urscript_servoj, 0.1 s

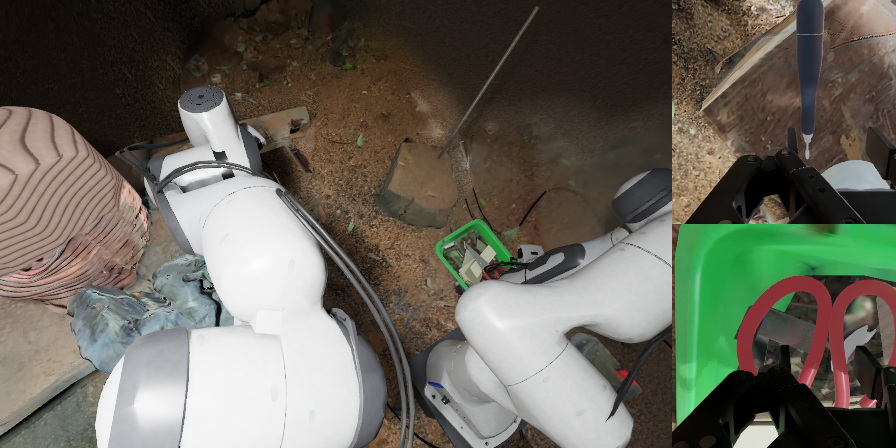R joints -86 68 -2 -127 -38 202 -62, 109 -636 69, 19 -2 -98, -17 98 -6, 50. L joints -69 40 50 -103 -33 129 23, 602 -15 452, 8 6 -99, 50 86 9, 54. Camera 116 -2 1186, 37 -23 -90, -52 -85 0
servoj([-1.4998, 1.1819, -0.0410, -2.2227, -0.6641, 3.5303, -1.0815]) # right
rq_move(109) # right
servoj([-1.2103, 0.6972, 0.8712, -1.7898, -0.5788, 2.2488, 0.4008]) # left
rq_move(96) # left

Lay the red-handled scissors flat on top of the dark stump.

servoj([-1.5008, 1.1791, -0.0419, -2.2265, -0.6643, 3.5240, -1.0815]) # right
servoj([-1.2117, 0.6976, 0.8716, -1.7898, -0.5731, 2.2436, 0.3979]) # left
rq_move(95) # left
